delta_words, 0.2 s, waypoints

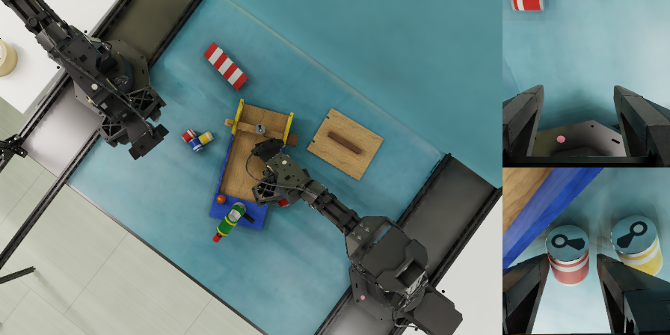R 95 1045 -25, 14 90 -41, 94 1 34, 32. L -249 902 152, 13 98 -16, -76 -1 -65, 46. Camera 1068, 0 100 6, 100 0 0

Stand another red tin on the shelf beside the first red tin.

R down 1 near 1 tipaway 0 close 32 L right 0 open 1
